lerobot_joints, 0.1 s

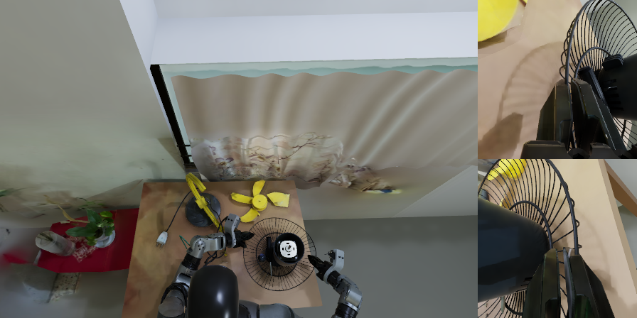R joints 13 -52 -34 10 66 57 50, 192 -315 72, 70 47 -54, -8 -70 -71, 3. L joints -46 8 -17 9 -72 63 14, 286 -100 68, 26 -83 -50, -44 -56 70, 3. Camera 15 -46 1153, 49 -1 -87, -4 -100 0
{"right_j1.pos": 13.4, "right_j2.pos": -52.4, "right_j3.pos": -33.9, "right_j4.pos": 10.2, "right_j5.pos": 66.4, "right_j6.pos": 56.7, "right_j7.pos": 50.0, "right_grip.pos": 4, "left_j1.pos": -46.3, "left_j2.pos": 7.9, "left_j3.pos": -16.9, "left_j4.pos": 9.1, "left_j5.pos": -72.5, "left_j6.pos": 63.1, "left_j7.pos": 13.5, "left_grip.pos": 3}

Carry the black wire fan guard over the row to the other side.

{"right_j1.pos": 14.6, "right_j2.pos": -51.3, "right_j3.pos": -36.6, "right_j4.pos": 2.4, "right_j5.pos": 70.8, "right_j6.pos": 60.3, "right_j7.pos": 45.3, "right_grip.pos": 0, "left_j1.pos": -41.5, "left_j2.pos": 9.7, "left_j3.pos": -12.0, "left_j4.pos": -0.3, "left_j5.pos": -80.0, "left_j6.pos": 67.7, "left_j7.pos": 21.3, "left_grip.pos": 0}
